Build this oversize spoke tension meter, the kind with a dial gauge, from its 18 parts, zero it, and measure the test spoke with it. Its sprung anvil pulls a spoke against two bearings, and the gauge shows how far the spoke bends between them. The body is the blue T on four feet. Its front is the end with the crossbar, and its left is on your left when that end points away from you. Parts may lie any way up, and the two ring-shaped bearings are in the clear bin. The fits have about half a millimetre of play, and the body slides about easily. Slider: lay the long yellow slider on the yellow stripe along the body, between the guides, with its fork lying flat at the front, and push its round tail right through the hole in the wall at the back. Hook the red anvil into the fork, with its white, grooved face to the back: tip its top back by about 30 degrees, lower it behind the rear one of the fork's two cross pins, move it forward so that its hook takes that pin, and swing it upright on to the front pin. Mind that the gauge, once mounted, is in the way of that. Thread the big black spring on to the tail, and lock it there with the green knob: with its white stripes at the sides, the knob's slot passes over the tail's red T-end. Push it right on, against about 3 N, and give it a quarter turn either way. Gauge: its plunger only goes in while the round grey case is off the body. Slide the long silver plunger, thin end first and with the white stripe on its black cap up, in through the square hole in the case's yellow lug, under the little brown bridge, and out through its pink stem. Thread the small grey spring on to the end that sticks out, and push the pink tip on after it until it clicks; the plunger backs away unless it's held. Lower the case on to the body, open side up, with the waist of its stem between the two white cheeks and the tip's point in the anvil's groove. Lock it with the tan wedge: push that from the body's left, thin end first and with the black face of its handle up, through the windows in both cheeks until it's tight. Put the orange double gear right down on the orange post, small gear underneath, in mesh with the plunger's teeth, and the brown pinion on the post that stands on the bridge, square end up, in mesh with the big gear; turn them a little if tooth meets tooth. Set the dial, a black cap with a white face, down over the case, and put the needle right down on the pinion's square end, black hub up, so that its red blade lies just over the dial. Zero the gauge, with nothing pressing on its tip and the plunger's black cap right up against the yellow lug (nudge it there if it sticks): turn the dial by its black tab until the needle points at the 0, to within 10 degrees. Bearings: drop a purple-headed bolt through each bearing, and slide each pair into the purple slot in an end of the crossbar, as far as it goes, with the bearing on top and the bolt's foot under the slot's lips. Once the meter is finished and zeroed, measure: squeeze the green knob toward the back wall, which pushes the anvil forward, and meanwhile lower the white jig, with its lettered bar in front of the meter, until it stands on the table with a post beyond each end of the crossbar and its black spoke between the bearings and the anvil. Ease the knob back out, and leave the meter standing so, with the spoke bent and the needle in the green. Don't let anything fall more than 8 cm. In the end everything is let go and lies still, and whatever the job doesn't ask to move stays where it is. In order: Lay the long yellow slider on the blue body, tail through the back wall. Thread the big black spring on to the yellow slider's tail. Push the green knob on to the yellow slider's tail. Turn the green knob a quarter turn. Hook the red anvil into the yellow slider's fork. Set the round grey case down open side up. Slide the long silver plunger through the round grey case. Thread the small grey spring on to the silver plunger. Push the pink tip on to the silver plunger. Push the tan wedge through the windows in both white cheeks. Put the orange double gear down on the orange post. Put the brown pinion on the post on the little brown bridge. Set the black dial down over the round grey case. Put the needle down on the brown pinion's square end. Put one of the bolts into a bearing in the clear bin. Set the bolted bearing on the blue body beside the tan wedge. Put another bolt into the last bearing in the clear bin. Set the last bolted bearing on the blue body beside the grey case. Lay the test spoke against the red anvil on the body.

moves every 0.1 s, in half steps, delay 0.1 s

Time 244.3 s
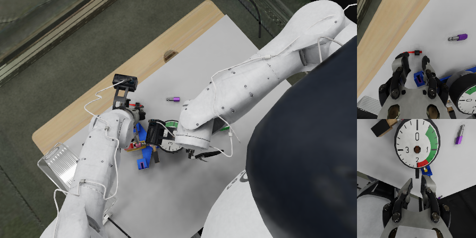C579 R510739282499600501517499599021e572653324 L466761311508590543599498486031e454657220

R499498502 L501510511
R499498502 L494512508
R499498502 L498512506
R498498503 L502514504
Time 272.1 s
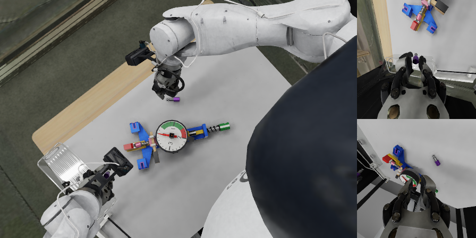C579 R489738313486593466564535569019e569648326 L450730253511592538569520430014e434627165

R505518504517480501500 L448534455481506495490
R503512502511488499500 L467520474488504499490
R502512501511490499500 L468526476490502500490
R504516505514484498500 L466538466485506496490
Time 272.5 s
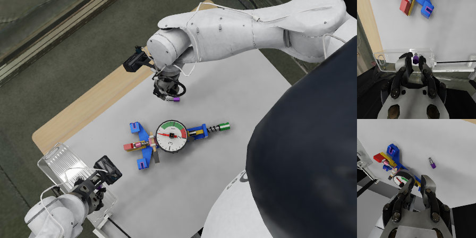C579 R489740314489596474556528578019e567647325 L444736246516595528567511426014e434628167

R505520504517482498500 L456546456481506495490
R503512502511488499500 L468528476490502497490
R503512502510488497500 L477536487494502501490
R504516505515482497500 L483556487494502498490
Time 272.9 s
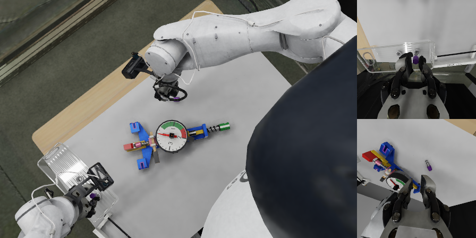C579 R490743314493598481548520586019e565647325 L438744241518596519564503423014e433631170

R503520502515482497500 L486564479492502497490
R502512501508490499500 L489540484494500501490
R504516505512484497500 L496514492
R507524508522474494500 L497502498
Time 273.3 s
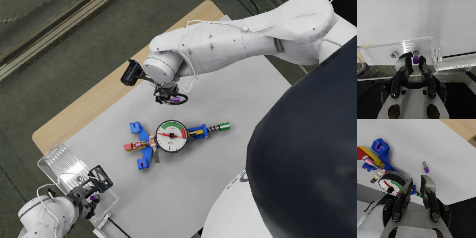C579 R490746315496599488539512591019e562647323 L436752239520597516564500423014e434634174

R506528502524470491500 L496500499
R505528504523470490500e473510476 L496500499
R505526506520474490500e474512475 L496500499
R506526499515480491500 L496500499
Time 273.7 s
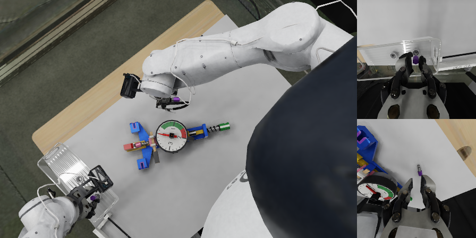C579 R491752316503600506518493598019e556647319 L437752239520597516564500423014e434634174

R507520500512482491500 L497500498
R504512501506490495500
R506512502508490496500
R506516505510486493500
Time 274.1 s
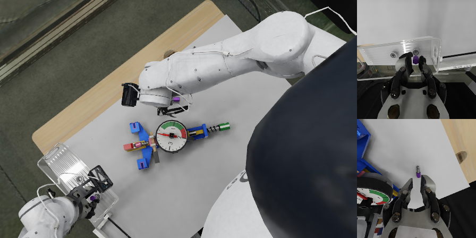C579 R491754317506599514508486599019e552648315 L436752238519597516564500423014e434634174

R506518499510484493500
R504516501510486493500
R504512501506492495500
R504506501
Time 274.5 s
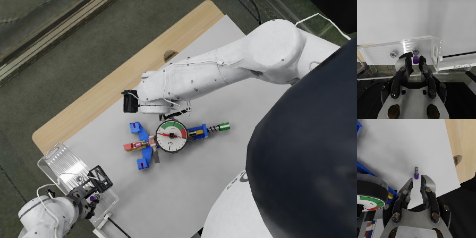C579 R492757317508598520499480598019e550649313 L436752238519597516564500423014e434634174

R504502501
R504502501
R503502502
R504502505
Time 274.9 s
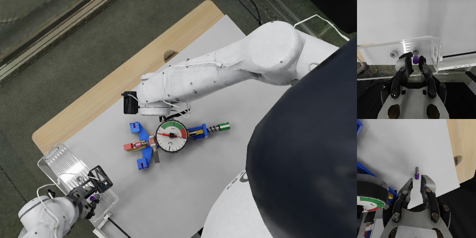C579 R492757317509597521498479598019e549649312 L436752238519597516564500423014e434635174

R505502504
R503502502
R503502502
R502502504
R503502502
R503502502
hold
R503502502
R503502502
R503502502 L499504502
L502508501
L502512501500500503490
L503512500
L504508498
L501504498
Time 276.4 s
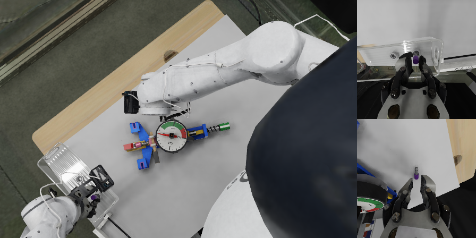C579 R492757317509597521498479598020e549649312 L437754239518597516564501423014e434635174

L498504499
hold
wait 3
L501508498
L501512498502500501490
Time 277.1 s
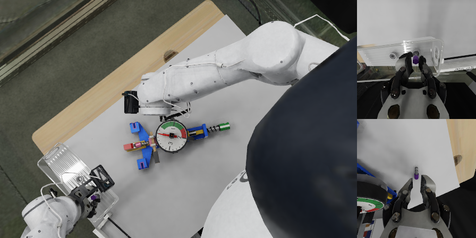C579 R492757317509597521498479598020e549649312 L436754239518597516564501423014e434636175

L500514497
L500514497
L500514500
L500514500501500498490
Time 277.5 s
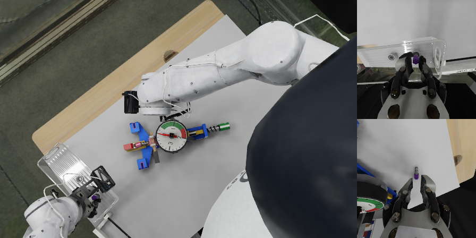C579 R492757317509597521498479598020e549649312 L436757239517597517564502423014e434637175

L501508498
L500502497
hold
hold
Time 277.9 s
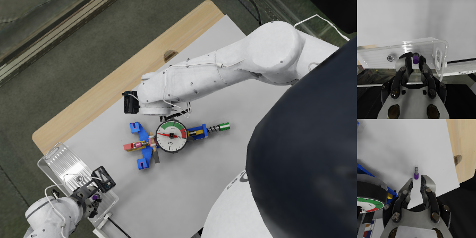C579 R492757317509597521498479598020e549649312 L436758239518597517564502423014e434638176

L500500500500500500521
L500500500500500500521
L500500500500500500516
hold
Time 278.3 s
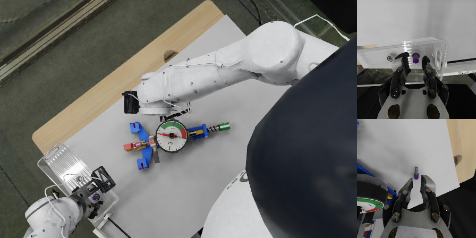C579 R492757317509597521498479598020e549649312 L436758239518597517564502423033e434638176

hold
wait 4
L500512500498500503500
L498524499494500505500
L501526498491500505500
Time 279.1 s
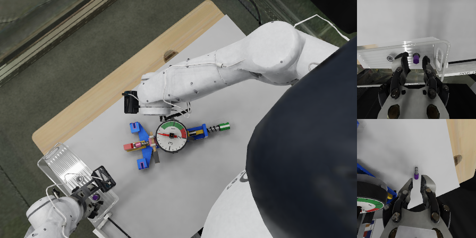C579 R492757317509597521498479598020e549649312 L436760239517597516564502423033e435639177

L501514498495500504500
L501510498498500503500
L498514499496500505500
L500516500495502504500
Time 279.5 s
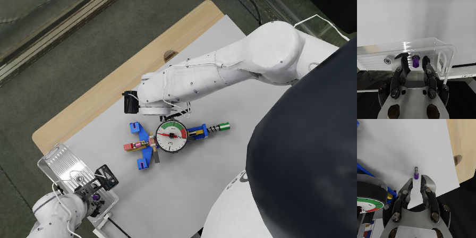C579 R492757317509597521498479598020e549649312 L436763239513598512564501423033e435641180

L500516500496500502500
L500516497495500504500
L500512497
L500506500
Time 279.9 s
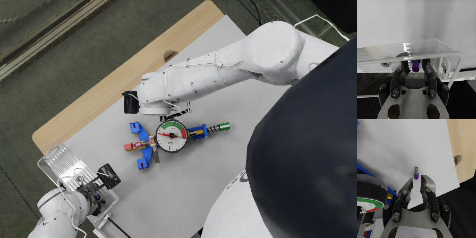C579 R492757317509597521498479598020e549649312 L436766239511599509563500423033e436643182

hold
hold
hold
hold
L501500498500500500467
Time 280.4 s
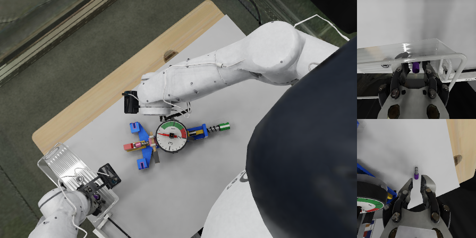C579 R492757317509597521498479598020e549649312 L436766239511599509563500423033e436643182

L501500498500500500467
L500498500500500500477
L500498500500500500477
L500498500500500500477
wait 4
R508494499487490507500 L500472500
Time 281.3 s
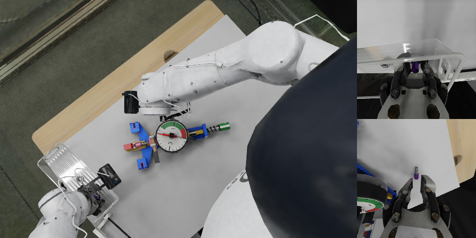C579 R492757317509597521498479598020e552649315 L436766238511599509563500423024e435642181

R517488498476480515500 L500444500
R522482504474480518500 L497430508
R518480499474478518500 L498430509
R517482498477480517500 L518434516
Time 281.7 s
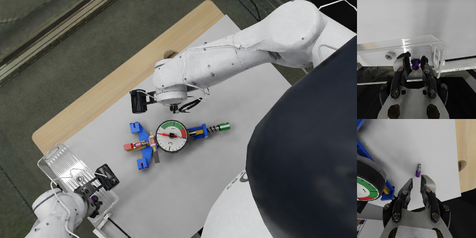C579 R496755316496600503483497599020e561646323 L437754238511599508564499423024e434637177

R514482501481482518500 L535440524
R512486501486486515500 L535454527503500500490
R512486501486486515500 L538468529
R511486499482484517500 L551474532502498501490
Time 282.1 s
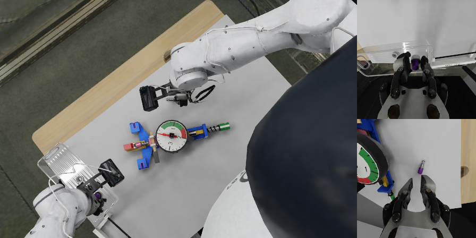C579 R499753315485598489471506596020e571643329 L443745241511599508564500424024e433634175

R512488501486488515500 L554478534
R512488501486488515500 L556490535501498498490
R512486497484484518500 L559502538
R514488505488486516500e540502508 L560506533
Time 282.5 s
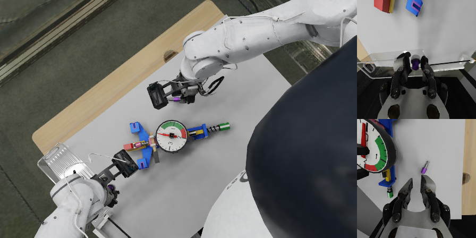C579 R502750315475594475460513591020e579642332 L455743248510599509566500425024e433636179

R513488503488488516500e539504505 L559516528501498498490
R514488495485488519500 L559528528e516544528
R515490497487488517500 L556530523e518544526
R514490498487488517500 L547538521
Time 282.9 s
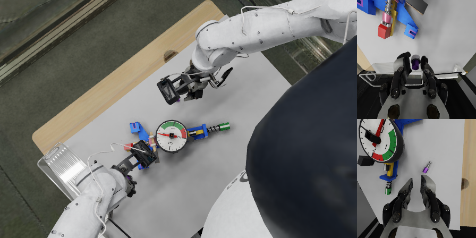C579 R505748315467587464449515585020e586643333 L466747254511599509567500425024e436643185

R516490499487488517500 L541548522500498500490
R516492502488488516500 L539550518
R509496502493494510500 L524530508
R510492500491492515500 L506512502
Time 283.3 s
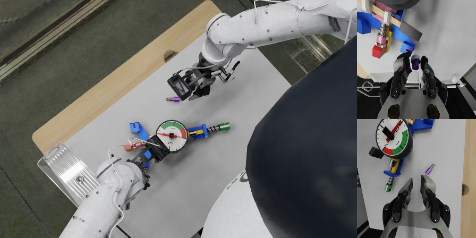C579 R507746315461580455441516579020e591643333 L473755257511599509567500426024e439650190

R515484497485484526500
R524488501484484528500
R523488500482486529500
R514494501489494517500
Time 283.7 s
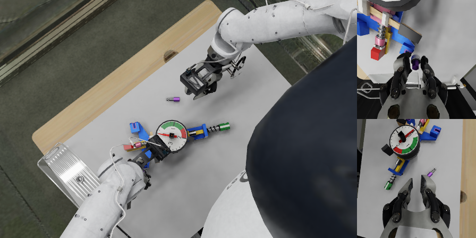C579 R511743314452564441429510569020e593645332 L473755257511599510567500426024e440650191

R513496503492494514500
R511488499490490520500e490502500
R516494499489492517500e486502499
R507498500495496509500
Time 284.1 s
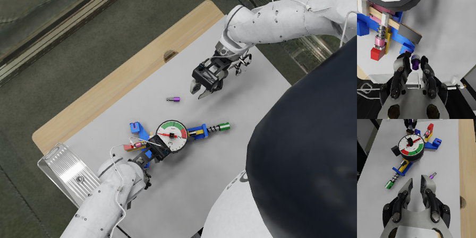C579 R514741313448554434424506565020e593647331 L473755257511599510567500426024e440650191

R504496501497496510500
R507490498493494515500
R512494497492494517500
R510494497492494517500
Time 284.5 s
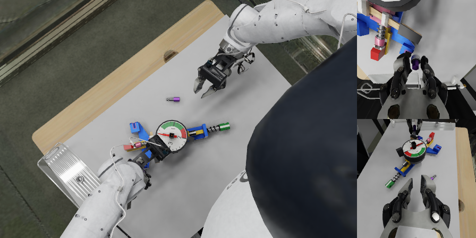C579 R515740314445547431422501563020e591648331 L473755257511599510567500426024e440650191

R507500498495496506500
hold
hold
R498498496
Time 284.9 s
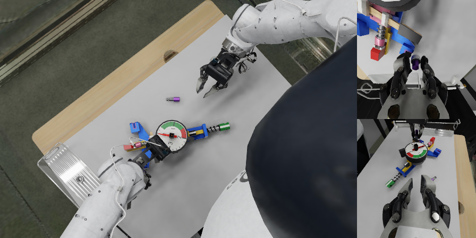C579 R516739313445543428421500561020e590650330 L473755257511599510567500426024e440650191

R498498496
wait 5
L500504503
L499508504501498498490
L499512504
L498512506
L499506504
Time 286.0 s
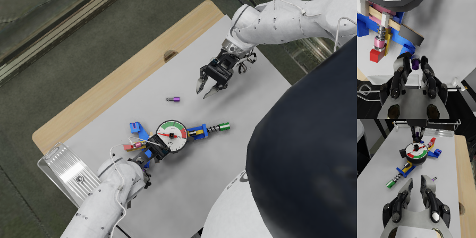C579 R516739313445543428421500561020e590650330 L473757259511599510568500427024e440651191

hold
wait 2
L500500507
L499498512499500504490
L495498519
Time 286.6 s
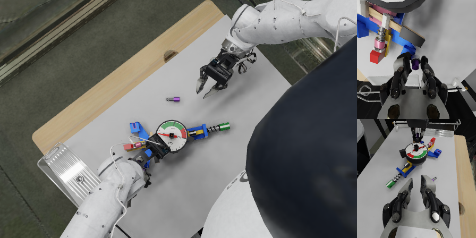C579 R516739313445543428421500561020e590650330 L473757259510599509568500426024e441651192

L493500525501500498490
L491500521
L489500524
L500500500
